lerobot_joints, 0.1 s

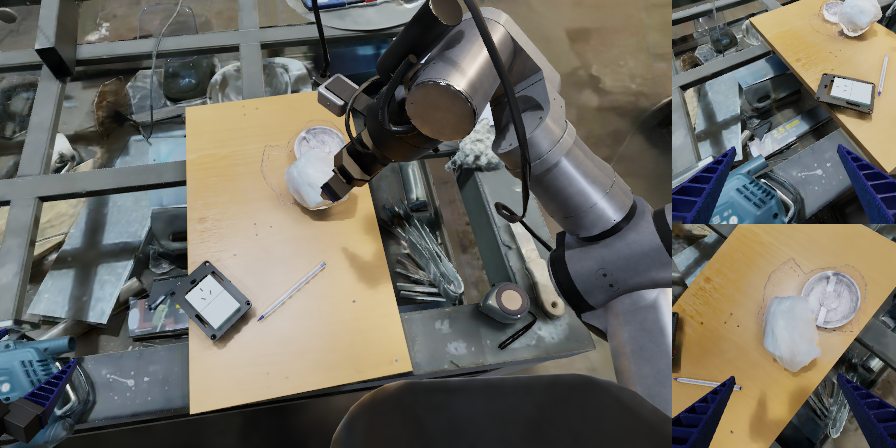R joints -84 -32 33 -78 -72 94 -79, 485 11 128, 24 41 -88, 73 -68 -12, 103. L joints 67 50 70 -131 125 53 137, 238 414 139, 74 -31 -60, -40 -92 -2, 103. Camera 134 45 668, 44 -2 -90, -5 -100 0
{"right_j1.pos": -84.4, "right_j2.pos": -31.5, "right_j3.pos": 33.4, "right_j4.pos": -77.9, "right_j5.pos": -72.1, "right_j6.pos": 93.7, "right_j7.pos": -79.3, "right_grip.pos": 100, "left_j1.pos": 66.6, "left_j2.pos": 49.8, "left_j3.pos": 69.9, "left_j4.pos": -130.8, "left_j5.pos": 125.3, "left_j6.pos": 52.7, "left_j7.pos": 137.4, "left_grip.pos": 100}

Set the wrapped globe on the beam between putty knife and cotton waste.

{"right_j1.pos": -84.1, "right_j2.pos": -30.4, "right_j3.pos": 34.1, "right_j4.pos": -75.9, "right_j5.pos": -71.5, "right_j6.pos": 92.3, "right_j7.pos": -81.6, "right_grip.pos": 100, "left_j1.pos": 66.6, "left_j2.pos": 49.8, "left_j3.pos": 69.9, "left_j4.pos": -130.8, "left_j5.pos": 125.3, "left_j6.pos": 52.7, "left_j7.pos": 137.4, "left_grip.pos": 100}
